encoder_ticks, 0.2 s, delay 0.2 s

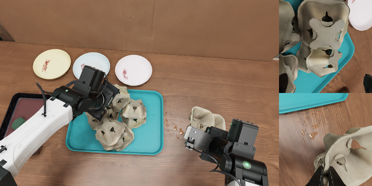R joints -12 58 47 -48 -19 -84, 259 -250 186, 56 21 -80, 82 -27 50, 8. L joints -22 94 73 -38 7 -80, 376 79 166, 42 -31 -85, 71 -47 52, 86. Camera 51 -42 847, 47 2 -88, 7 -100 2
1909,2703,2585,1502,1829,1090,8,1803,3118,2874,1617,2127,1142,86

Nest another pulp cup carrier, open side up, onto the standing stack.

1895,2833,2693,1484,2017,950,0,1786,3240,2980,1563,2015,1177,86
